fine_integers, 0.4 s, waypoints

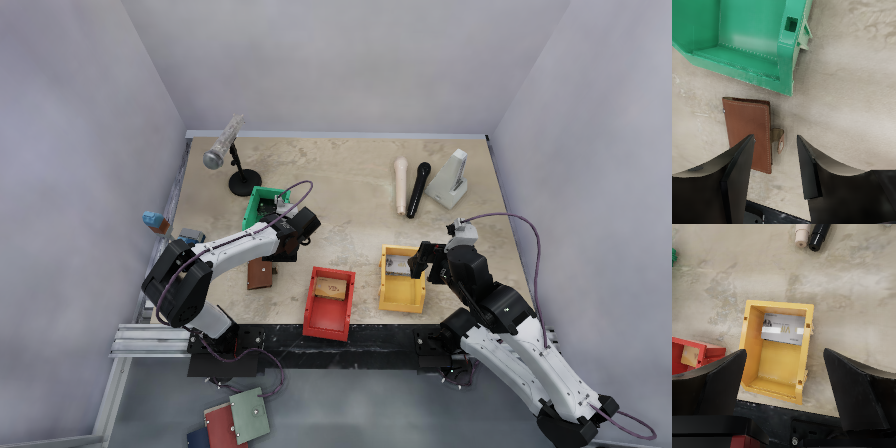R 172 -225 168, 80 20 -57, 7 -97 -24, 86. L 232 186 62, 43 30 -85, 10 -95 -28, 42. Camera -161 20 962, 48 -1 -87, 0 -100 1
17175,-22511,16802,-25761,639,-13057,8600,23194,18557,6176,-27640,-531,-6516,4228

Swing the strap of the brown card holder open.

17182,-22510,16818,-25756,643,-13064,8600,23500,19724,5885,-26333,-89,-6178,4276
